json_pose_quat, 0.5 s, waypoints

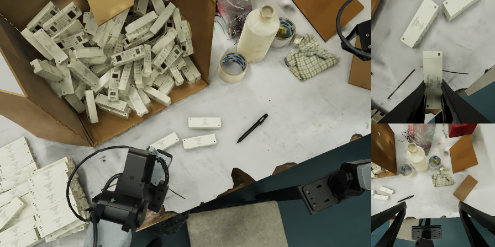R 269 -357 304, 47 -2 -88, -2 -100 1, 98. L 192 162 52, 21 -21 -96, -71 -71 0, 27. Camera 100 106 754, 29 -12 -95, -37 -93 0
{"right": {"position": [0.269, -0.357, 0.304], "rotation": [0.008, 0.970, -0.010, 0.244], "gripper": 0.098}, "left": {"position": [0.192, 0.162, 0.052], "rotation": [0.058, 0.913, -0.380, 0.138], "gripper": 0.027}}

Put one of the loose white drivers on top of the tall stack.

{"left": {"position": [0.196, 0.158, 0.062], "rotation": [0.062, 0.911, -0.379, 0.150], "gripper": 0.016}}
